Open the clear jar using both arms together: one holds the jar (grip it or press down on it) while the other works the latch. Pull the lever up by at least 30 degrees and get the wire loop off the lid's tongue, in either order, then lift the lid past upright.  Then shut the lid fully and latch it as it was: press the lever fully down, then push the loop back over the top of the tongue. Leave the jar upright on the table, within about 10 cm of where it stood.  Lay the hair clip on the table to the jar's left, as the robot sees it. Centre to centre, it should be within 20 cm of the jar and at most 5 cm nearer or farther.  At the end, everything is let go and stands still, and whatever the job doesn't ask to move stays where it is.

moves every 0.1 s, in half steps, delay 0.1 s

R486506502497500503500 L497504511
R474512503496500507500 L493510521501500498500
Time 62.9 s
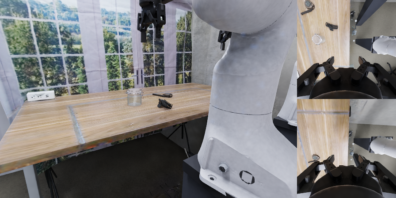C515 R607491463502600498555497417085e670403366 L501488396500600501554501416085e566403298

R446522507492500515500 L487520543503502495500
R422534509487498520500 L482530563502502493500
R413540510483496519500 L483534571504502493500
R408544513481496520500 L481538582504504491500
R403546517479496522500 L479540589503504489500
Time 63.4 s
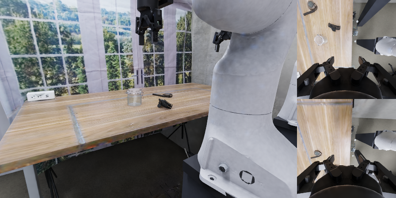C515 R598494463492600494555499416085e668401371 L498491403500600502554502416085e562400304

R400546520480496524500 L476542594503506489500
R398546520480496524500 L476544598505506488500
R398548520480496524500 L474544599505506488500
R398548520480496524500 L474546599505504488500
R398548520480496524500 L473544597505504488500
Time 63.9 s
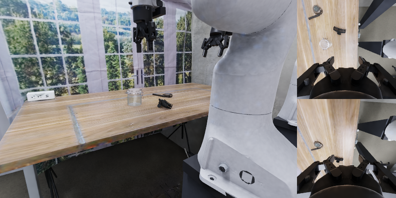C515 R581501465477596483555499417085e661397385 L494498417505600504552501415085e552396318

R396548523482496524500 L471544597505504488500
R396548523482496524500 L471544597505506488500
R397550525482496524500 L471544597505506488500
R397550525482496524500 L471546597506506490500
R397552527484496523500 L471546597506504490500
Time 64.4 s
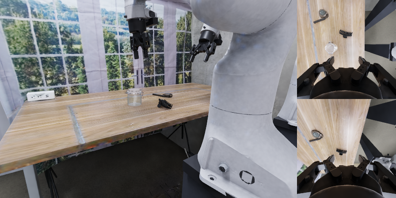C515 R563507467463589472556498417085e650396399 L490504432511599507550500414085e542396334

R397552527484496523500 L474544592504504491500
R395554527486496523500 L475544588504504491500
R397554525486496523500 L474542586504504491500
R396552523484496525500 L477542579506504492500
R396552521482494526500 L477544575506504492500
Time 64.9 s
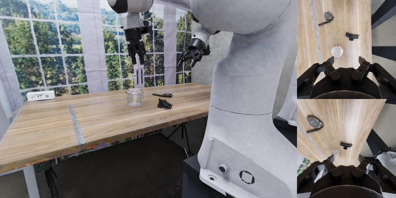C515 R546515470450579465556498417085e636399412 L486511446516598508549499413085e534400348

R395550517482494526500 L480544570506504492500
R393550518482494526500 L484546561505504495500
R393548518482494526500 L486546554505504495500
R397548517482494526500 L491546548505504495500
R397546518480494526500 L492548540505502495500
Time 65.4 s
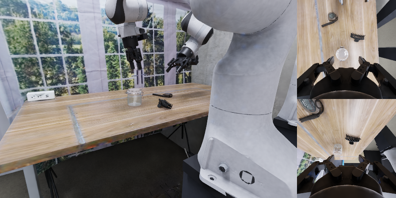C515 R529522472440567457557499418085e623406423 L483518455519598510548499412085e528404358

R402544519480496526500 L495548533505502495500
R416538519484496523500 L497542526505502496500
R426536519486496523500 L500536521505502496500
R436530516489496520500 L500530516505502496500
R444524514489496520500 L502524514505502496500
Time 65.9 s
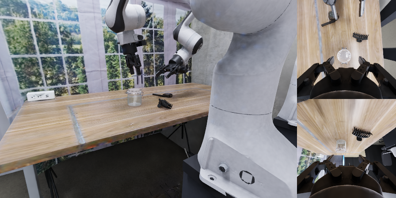C515 R515528474433556451558499418085e613415433 L482525458522597510547499412085e525407363

R453518511492496517500 L501520512
R461514509492496515500 L501516512
R467512507493498512500 L501514512
R469510507493498512500 L501512510
R471510506493498512500 L501512510
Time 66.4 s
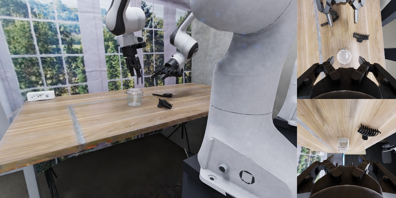C515 R508531475430550449558499419085e609421437 L482527459522597510547499412085e524408364

R474510503493498512500 L499512511
R476510505493498512500 L501512510
R478510504494498510500 L501510510
R482508503494498510500 L501510510
R486506502496498509500 L501508510
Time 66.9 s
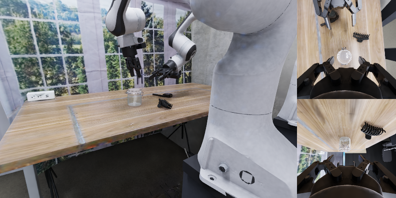C515 R505532476429547448558499419085e608424439 L482527459522597510547499412085e524408365

R490504501496498507500 L501508510
R492502500496498507500 L500508508
R492502500496498507500 L499506504
R492502500496498507500 L499502502
R494504502497498505500
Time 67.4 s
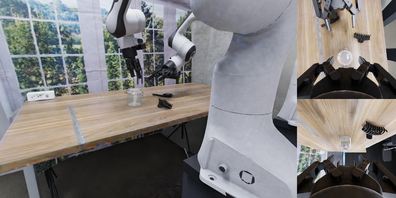C515 R504532476428546448558499419085e607425440 L482529460523597512546500411085e524409365

R496504501
hold
hold
hold
hold
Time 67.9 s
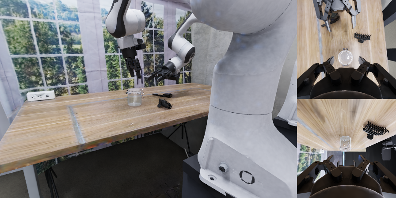C515 R503533476428544447559500419085e607426441 L482528460523597512546500411085e523409366

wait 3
L500510500
L498520501500498500500
L494538502500496500500
L492552502500494500500
L494546502
L494546502500496500500
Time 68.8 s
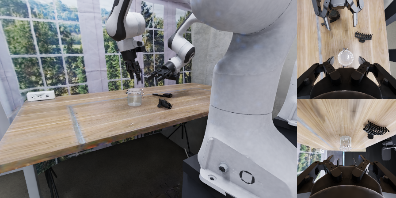C515 R503533476428544447559500419085e607426441 L482532460523596513548500412085e522410367

L497540503500496500500
L497532503
L497530503501496502500
L497526503
L497524503
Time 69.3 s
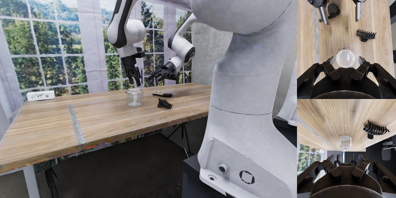C515 R503533476428544447559500419085e607426441 L481539461523597513550500413085e521413370

L499518502
L500518500500496500500
L501520502
L500516500
L498514501
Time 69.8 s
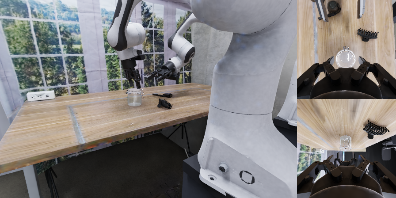C515 R503533476428544447559500419085e607426441 L481542461523597513551499414085e520414371

L498512501
L499508502
L499506502
L501504502
L499504502
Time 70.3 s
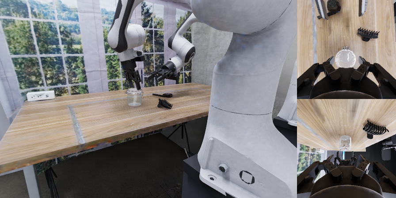C515 R503533476428544447559500419085e607426441 L481543460523597513551499414085e520415372

L499504502
L498504501
hold
hold
hold
hold
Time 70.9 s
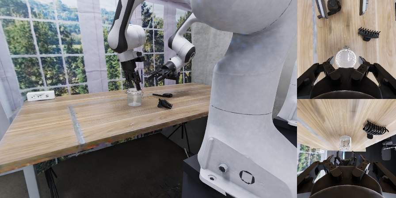C515 R503533476428544447559500419085e607426441 L481544461522597513552500414085e519415372

hold
R500502500500500500460 L502504499500498500481
R500502500500500500460 L502510499500498500481
R500502500500500500460 L502516499500500500485
R500502500500500500460 L501520498500500500494
R500502500500500500460 L503520495
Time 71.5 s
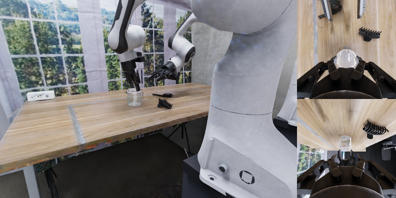C515 R503533476428544447559500419061e607426441 L481544461522597514552500415066e519415372

R500502500500500500463 L503520495
R500502500500500500471 L503520495
R500500500500500500480 L503520495
R498500501500500500489 L503520495498500501484
L503520495498500501484
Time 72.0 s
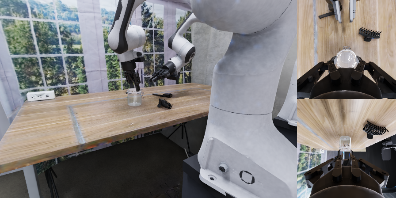C515 R504533476428544447559500419020e607426441 L481544461522596514552501415064e519415372

L503522495498500501487
L505522495498502499488
L505522495498502499488
L505522495
L505522495
L505522495
L505522495
R496502501 L505514495498500501490
R494504500 L505504495
R486508496 L505500495498496501490
R479512493 L505498495498494501490
R473518491 L505498495498490501490
R466520491 L505498495498490501490
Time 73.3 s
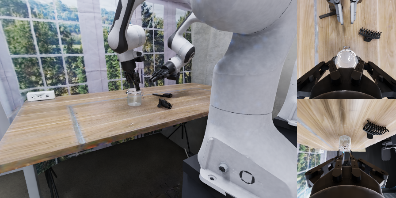C515 R503533474428545446560500420019e606426441 L480544462522596515554501416061e519415372

R469520494 L505498495498490501490
R468518498 L505498495498492501490
R471516500 L506500492498492501490
R471514502 L506502492498492501490
R473514501 L506506492498492501490
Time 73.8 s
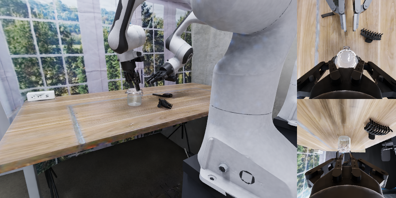C515 R500535472429545446560500420019e605427440 L480544462522596515557500418061e519415372

R473514501 L506510492498492501490
R475512501 L506514490498494501490
R476510503 L507518490
R480508503 L507518490
R483508505 L507518490
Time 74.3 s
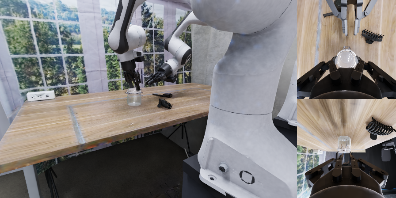C515 R498537472429545446560500420019e603428440 L480544462521596516560500420061e519415372

R483506507 L507518490
R485506506 L507518490
R485506506 L507518490
R487506506 L507518490
R491504505 L507518490
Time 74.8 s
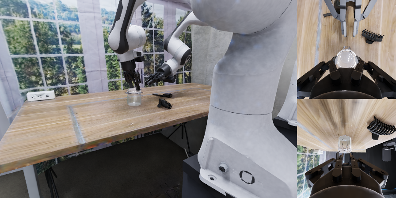C515 R496537472428545447560500420019e603429441 L480544462521596516560500420061e519415372

R495502504 L507518488
R499498504 L507518488
R503496503 L507518488
R503496503 L507518488
R504496501 L507518488
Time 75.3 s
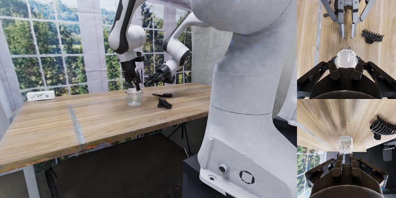C515 R495538472428544447559500419019e602430442 L480544462521596517560500420061e519415372

R503498497 L507518488
R503498495 L507518488
R503498495 L507518488
R503498495 L507518488
R503498497 L507518488
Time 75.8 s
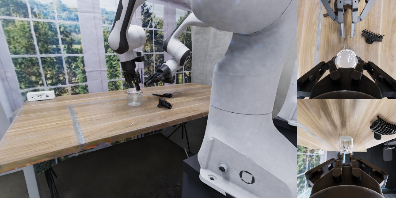C515 R495538473427544447559500419019e603430442 L480544462521596517560500420061e519415372

R503498497 L507518488
R491500490 L504518493
R480500481 L503518495
R465502472 L503518495
R453504467502502499500 L503518495
R453510472 L503518495
R456516477 L503518495
R465524487 L503518495
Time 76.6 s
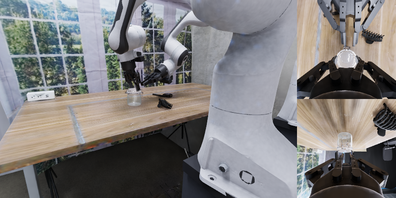C515 R490537467428543446559500420019e601431441 L480544462521596517560500420061e519415372

R474530497 L503518495
R482534503 L503518495
R485534506 L503518495
R488532508 L503518495
R488528508 L503518495
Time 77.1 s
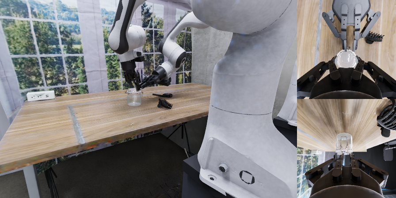C515 R488541465428544446559499419019e599433440 L480544462521596517560500420061e519415372

R490524509 L503518495
R492520508 L503518495
R494518510 L503518495
R497518513 L503518495
R502518516 L503518495
R505518517 L503516495
R510518522 L503518495
R515518525 L503518495
R520522528 L503518495
R523526529 L503516495
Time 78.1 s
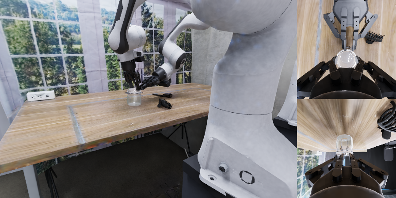C515 R489542466427544447558498419019e599434441 L480544462521596517560500420061e519415372

R524532525 L503516495
R522534519 L503516495
R517528510 L503516495
R512522507503496503500 L503516495
R512512507503496503540 L503516495
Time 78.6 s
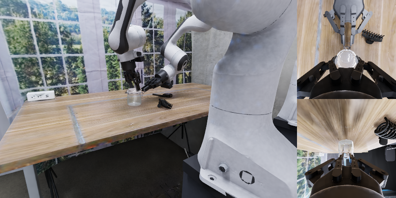C515 R492546470427544448557498418019e600435443 L480544462521596517560501420061e519415372

R515506510503496503540 L503518495
R520506513503496503540 L503516495
R525508516503494503532 L503516495
R524522512504494505524 L503516495
R522534506504492505516 L503518495
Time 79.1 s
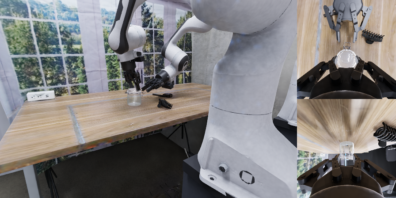C515 R493546472426545449556498417050e600436444 L480544462521596517560501420061e519415372

R513548496503492503508 L503518495
R503554489501492504500 L503516495
R497542490501494504500 L503516495
R485534490504494505500 L503518495
R476526488504494505500 L503516495
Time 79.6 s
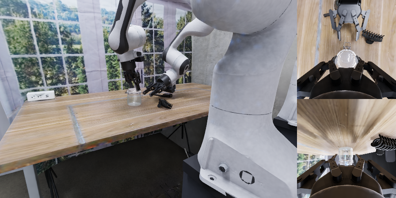C515 R496553472427545449556497417062e599439446 L480544462521596517560501420061e519415372

R476518490504496505500 L503516495
R474516489504496505489 L503518495
R474514491505496505489 L503516495
R473512491505498505491 L503516495
R478512494505498503500 L503516495
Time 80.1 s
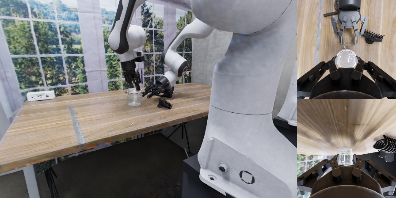C515 R493555469427544447558497418052e598441446 L480544462521596517560501420061e519415372

R478512494505498503500 L503516495
R478512496 L503516495
R479512498 L503516495
R481512497 L503516495
R481514499 L503518495
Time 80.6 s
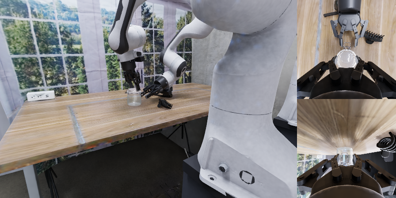C515 R491555468428543446559498419051e597442446 L480544462521596517560501420061e519415372

R484514500 L503516495
R486514502 L503516495
R488512503 L503516495
R488512503 L503516495
R490510503 L503516495
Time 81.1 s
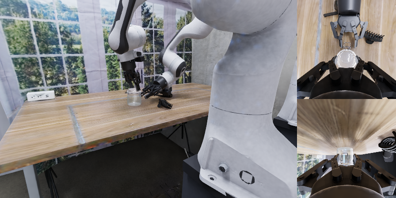C515 R490555467427544447558498419051e597442445 L480544462521596517560501420061e519415372

R494508502 L503516495
R498506501 L503516495
L503516495
R503500503 L503516495
R503498503 L503516495
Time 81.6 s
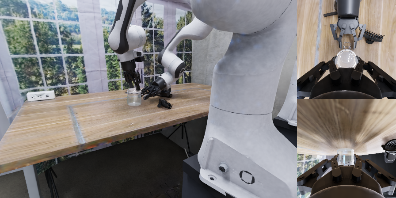C515 R489557467427544447558499419051e596443445 L480544462521596517560501420061e519415372

L503516495
L503516495
R501498496 L503516495
R501498496 L503516495
R501498498 L503516495
L503516495
L503516495
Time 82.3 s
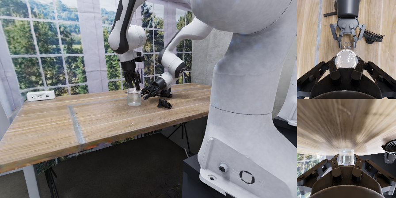C515 R489557468427544448558500419051e596444445 L480544462521596517560501420061e519415372

L503516495
L503516495
L503516495
R501498498500500500461 L503516495
R501498498500500500461 L503516495
R501498498500500500463 L503516495
R501498498500500500472 L503516495
R501498498500500500481 L503516495
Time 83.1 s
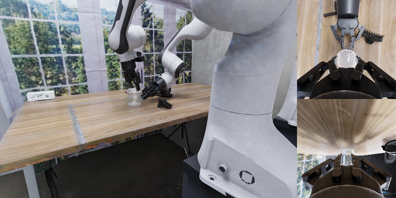C515 R489557468427544448558500419028e596443445 L480544462521596517560501420061e519415372

R502498493500500500488 L503518495
R502498493500500500489 L503518495
R503498495500500500489 L503516495
R503498495 L503516495
R503498495 L503516495
R503498495 L503516495
R503498495 L503516495
R503498495501502498490 L503516495
R503498497504504493490 L503516495
R506498500512504482490 L503516495
R509498502519504472490 L503516495
R511496503524502460490 L503516495
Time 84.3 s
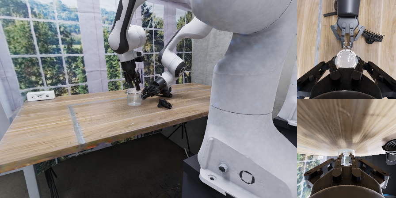C515 R489557468427548451557501418024e595442443 L480544462521596517560501420061e519415372

R511496503526500453490 L503516495
R511494503528500451490 L503516495
R511494503530502450490 L503516495
R511492503528502451490 L503516495
R511492501528502451490 L503516495
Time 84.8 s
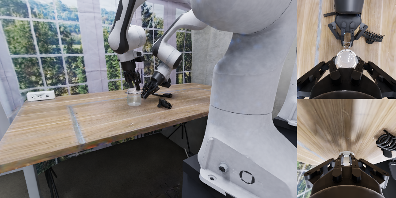C515 R491556470443573462557501418023e592435433 L480544462521596517560501420061e519415372

R509492502527502455490 L503516495
R508492500524502458490 L503516495
R506494498521502465490 L503516495
R504494499516502468490 L503518495
R501496498511502478490e490500480 L501518496e500506508
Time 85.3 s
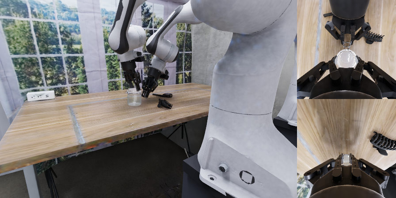C515 R493555471463590476557501418023e589432423 L480544462521596517560500420061e519415372

R499498496504502486490e499500496 L501518496e500506508
R497498497503502489490 L501516496
R496498495502502491490e503500510 L501516496e500506508
R496498495502502491490 L499516496
R496498495500502494490 L499516496
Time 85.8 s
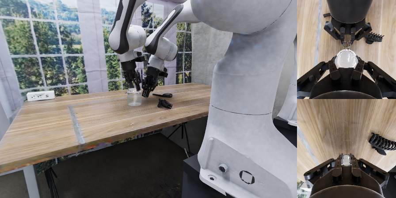C515 R494555471470593481557501418023e588432421 L480544462521596517560500420061e519415372

R496500495 L499516496
R496500495 L499516496
R496500495 L499516496
R496500495499502496533 L499510496498500501523
R496500495497502497533 L499504496498500501523
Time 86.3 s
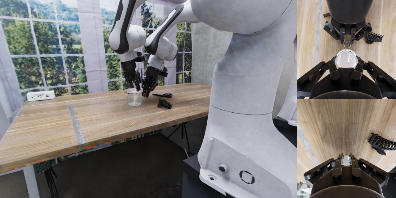C515 R494555471471594481557501418024e588432421 L480544462521596517560500420062e519415372

R495500495494502502532 L499496498497504503522
R497500503492502508524 L498484501495508505513
R500498515493504510516 L495478504495510505505
R502498520486504523508 L492476500490510515500
R500500521481502535500 L487474499485506521500
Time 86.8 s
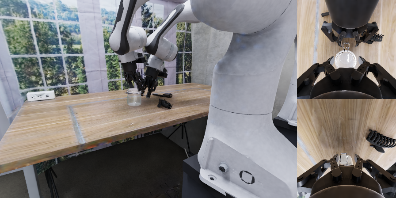C515 R493555468469592477556498417056e589431424 L481545462521597515558500419084e520415373

R500502521476500542500 L487474497478504531500
R501504525476500546500 L487474499473502539500
R501504525474500547500 L487474499471500544500
R498504521474500547500 L487474497469500546500
R494508522475500544500 L484476496471500545500
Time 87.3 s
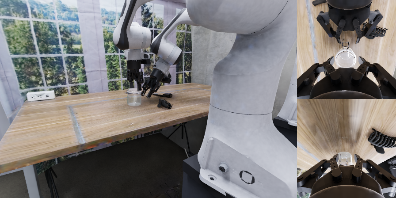C515 R494555468449578463556497417057e595432433 L481545462502600501556500417084e526415376

R491512521477500544500 L479480493470498542500
R489516522482502538500 L476484494475498536500
R488518524484502533500 L472488495478496531500
R488516524491502526500 L472488497482496524500
R484514525493504521500 L472488497486496518500
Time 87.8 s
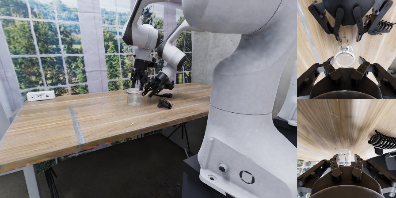C515 R495554467435559452557497418057e600435443 L482545461481597488555501417084e533417380

R483512528498504515500 L472484497489498513500
R481512528499504513500 L472480497493498510500
R483512530501504510500 L474478497494498508500
R484514532501504510500 L476476496494498508500
R489514528502502508500 L479476498494498508500
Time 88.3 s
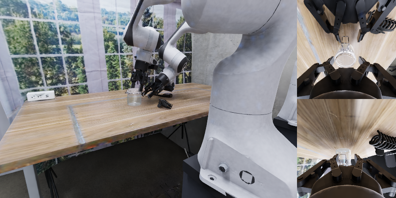C515 R494554467432555451557498418057e600436445 L481546461477596485555500417084e534418381

R493514521 L483478499495498505500
R495508512 L492486500
R497502505 L498492499
hold
R501496496
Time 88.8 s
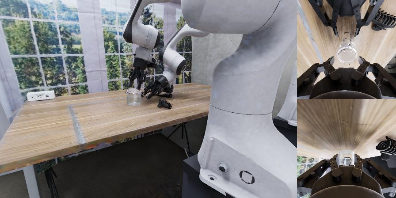C515 R493557471430552452556500417057e600440447 L478543461474595483556500417084e535418382

R503496495
R503498495
R503498495
R503498495
R503498497
R505498496
R506498498
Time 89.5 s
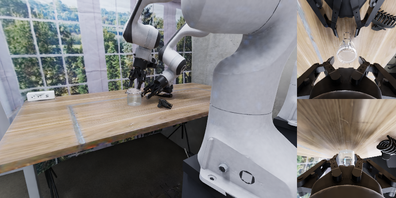C515 R492556470430552452557500418057e600440447 L478543461474595483556500417084e535418382

R506498500
R506498500
R506498498
R503498497
hold
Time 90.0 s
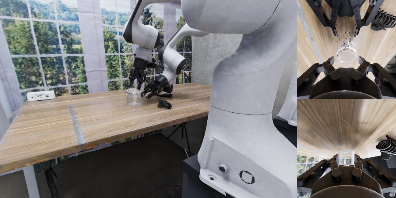C515 R492556471430553452557500418057e600439446 L478543461475595482556500417084e535418382

hold
hold
hold
hold
hold
R500504500499504498478 L502504499500502500481
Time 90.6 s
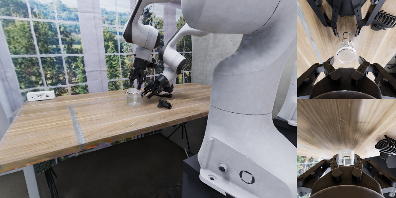C515 R493556470430553452557500418057e600439446 L478543461475595482556500417084e535418382

R499506496499504498478 L502510499500504500481
R499506496499504498480 L502516499500504500485
R499506498500504500489 L502520501500504500494
L501518504
L501518504
